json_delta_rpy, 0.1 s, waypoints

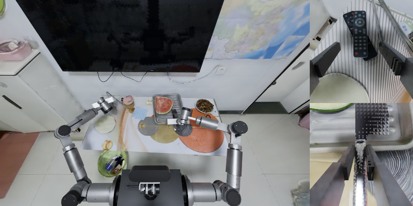R 514 -186 83, 53 2 -85, 4 -100 0, 15. L 675 438 117, 55 29 -79, 46 -89 0, 56. Camera -46 -18 1027, 63 0 -78, 0 -100 0

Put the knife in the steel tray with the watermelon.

{"right": {"position": {"x": 88.5, "y": -35.0, "z": -21.8}, "rotation": {"roll": 0.2, "pitch": 0.0, "yaw": -2.0}, "grip": 0.00}, "left": {"position": {"x": 0.5, "y": -0.9, "z": -0.3}, "rotation": {"roll": 0.2, "pitch": -0.1, "yaw": -0.6}}}
